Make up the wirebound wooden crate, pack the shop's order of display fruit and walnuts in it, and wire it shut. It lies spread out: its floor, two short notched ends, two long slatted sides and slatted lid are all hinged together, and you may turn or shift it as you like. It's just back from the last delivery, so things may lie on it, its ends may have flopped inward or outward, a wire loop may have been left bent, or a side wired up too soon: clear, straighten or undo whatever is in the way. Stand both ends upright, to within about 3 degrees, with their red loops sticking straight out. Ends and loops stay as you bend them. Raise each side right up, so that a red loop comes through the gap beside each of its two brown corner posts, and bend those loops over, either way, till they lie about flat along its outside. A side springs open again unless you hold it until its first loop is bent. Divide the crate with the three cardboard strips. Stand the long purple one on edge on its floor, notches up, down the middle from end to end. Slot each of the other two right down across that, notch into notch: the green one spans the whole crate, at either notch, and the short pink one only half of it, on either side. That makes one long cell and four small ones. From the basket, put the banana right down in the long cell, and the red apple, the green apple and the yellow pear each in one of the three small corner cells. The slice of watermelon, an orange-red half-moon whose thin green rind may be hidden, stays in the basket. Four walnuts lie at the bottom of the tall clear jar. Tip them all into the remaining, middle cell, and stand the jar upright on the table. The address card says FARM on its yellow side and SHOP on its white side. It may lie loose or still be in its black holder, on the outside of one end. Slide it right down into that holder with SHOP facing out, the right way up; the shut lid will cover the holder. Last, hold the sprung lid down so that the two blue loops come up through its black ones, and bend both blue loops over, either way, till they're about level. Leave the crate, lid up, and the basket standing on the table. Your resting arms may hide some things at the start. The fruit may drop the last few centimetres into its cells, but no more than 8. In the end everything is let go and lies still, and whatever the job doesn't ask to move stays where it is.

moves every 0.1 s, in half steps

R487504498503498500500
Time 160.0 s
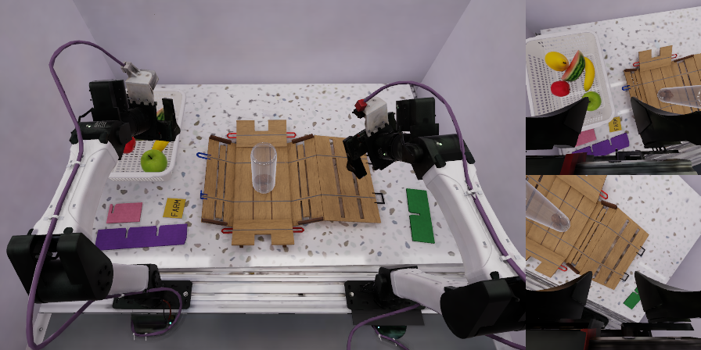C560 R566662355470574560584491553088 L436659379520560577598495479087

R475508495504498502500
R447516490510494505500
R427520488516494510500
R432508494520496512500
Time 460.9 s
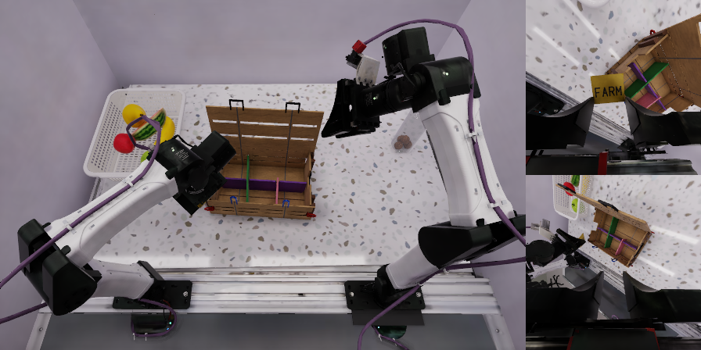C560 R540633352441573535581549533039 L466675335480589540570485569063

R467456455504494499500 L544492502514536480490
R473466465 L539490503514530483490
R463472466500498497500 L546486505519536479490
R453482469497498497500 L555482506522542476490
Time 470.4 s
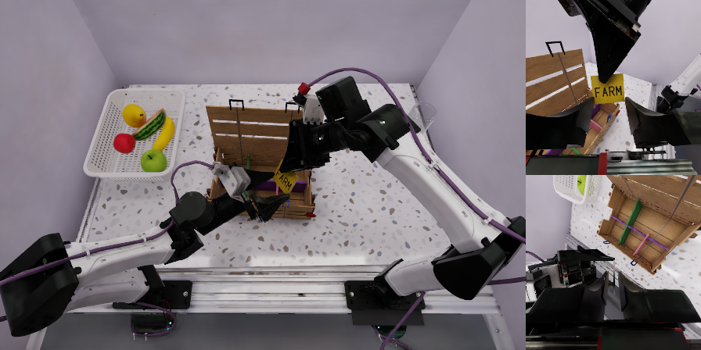C560 R516648339438573528577552537020 L513654332585484550549490414063

R504498499498502494500
R504500499498502494500
R504498502499502496480
R503498503499502496480
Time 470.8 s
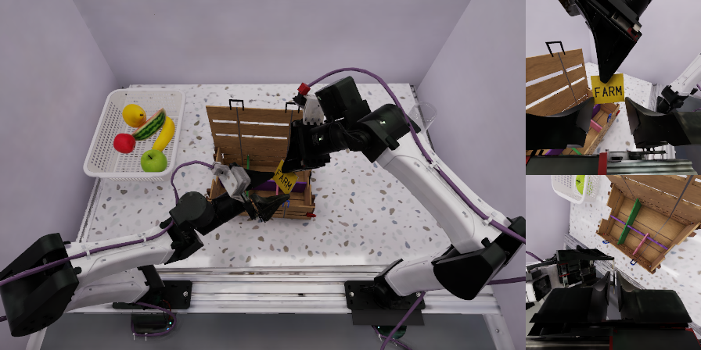C560 R516648339439574528578551537007 L513654332585484550549490414063

R501498502499502496488
hold
hold
R501496502
R501496502
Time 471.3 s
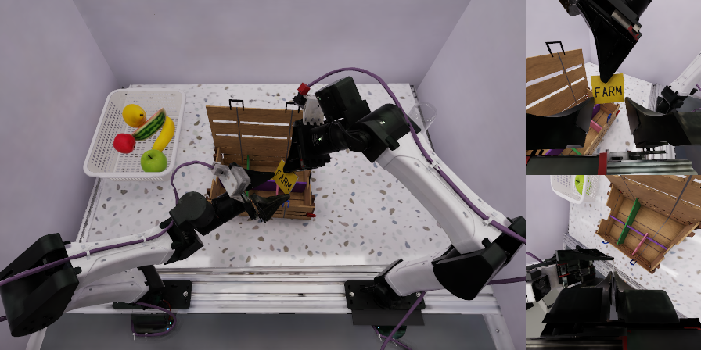C560 R516648339439574528578550537002 L513654332585484550549490413063

hold
hold
hold
hold
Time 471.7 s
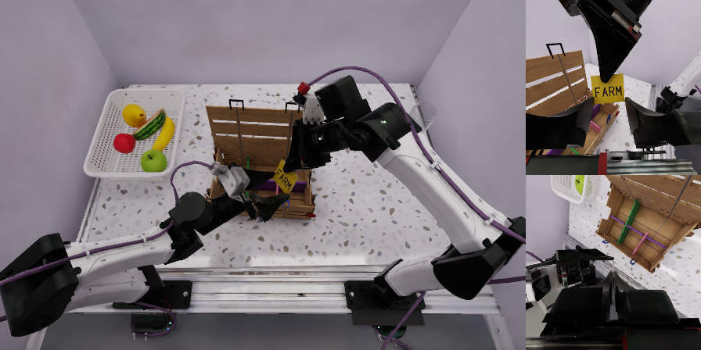C560 R516647339439574528578550537002 L513653332585483550549489413063

R500504503 L500506503
R500504503 L500506503
R500504503 L500506503
R501504504 L500506503
R500504503 L500506503
R501504504 L500506503
R500504503 L500506503
R500504503 L500506503
R500504503 L500506503
R501504504 L500506503
R501504504 L501506502
R500504503 L501506502
L501504502
L501504502
R501502504 L501504502
R501502504 L502504499
R500502503 L501504502
L501504502
L501504502
hold
L502504499
L501504502
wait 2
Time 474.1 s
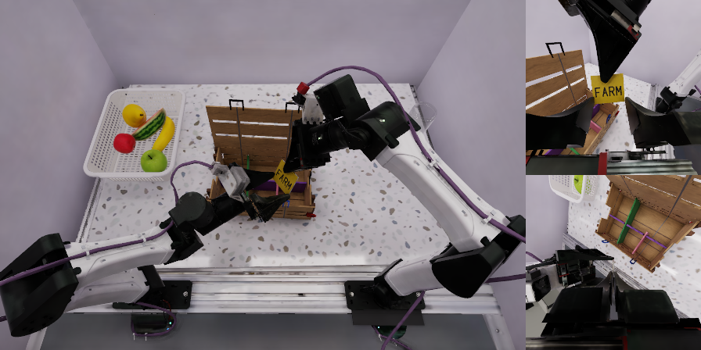C560 R516648339440575527579550536002 L513653332585483550549489413063

hold
L501502502500500503522
L501502502500500503522
L501502502500500500519
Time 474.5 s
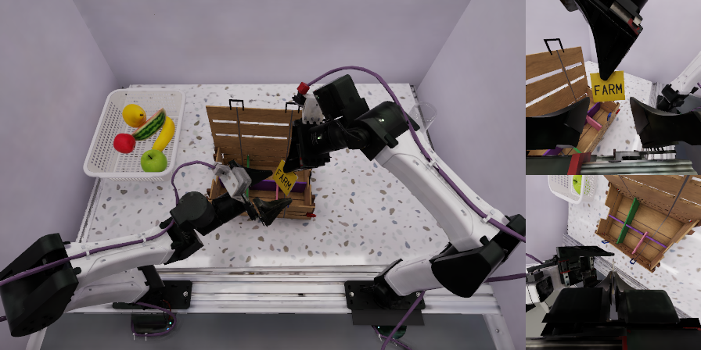C560 R516648339441575528579550535003 L513655332585486550549490414083

L502492499
L502486499502500493500
L502486499502500493500
L500486500502500493500
L500486500500500494500
L500486500500500494500
L499486498500500494500
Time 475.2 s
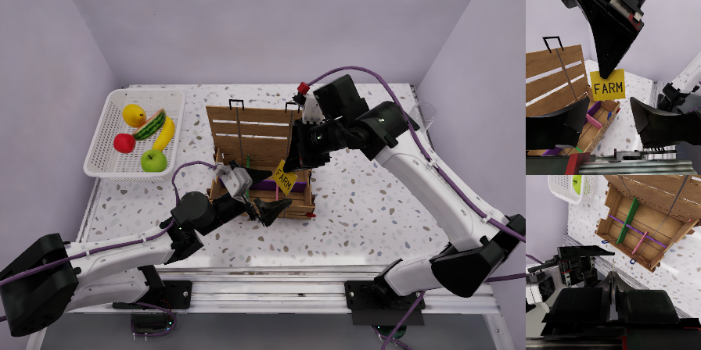C560 R516648339441576528580550534003 L513656332585487550549490414084

L497484497502500493500
R504502502503500500498 L485484492502500493500
R508506506503502497498 L473486483501500492500
R520516514509510492498 L450494484499496493500
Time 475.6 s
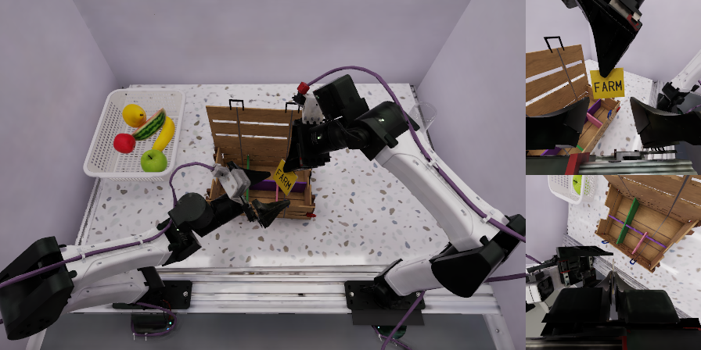C560 R516648339441575528579550535003 L512656331585487550550491414084

R532528520512518487498 L434500487496494495500
R549542530519528482498 L424510512489484499500
R561546535523534478498 L418518533481476503500
R553530531521532482498 L439524530480482504500
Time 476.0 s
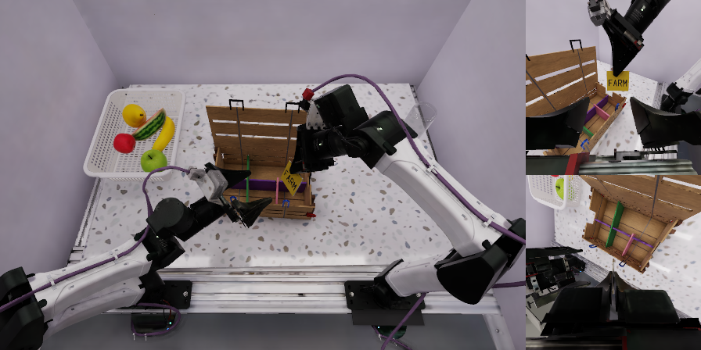C560 R521654342449578536585541531003 L501654331581486556556491417084

R551526536523534483498 L446538538474480506500
R551528538524536485498 L445542544471478509500
R551534536521536485498 L443538548471476506500
R555534537523538483498 L439526552473474505500
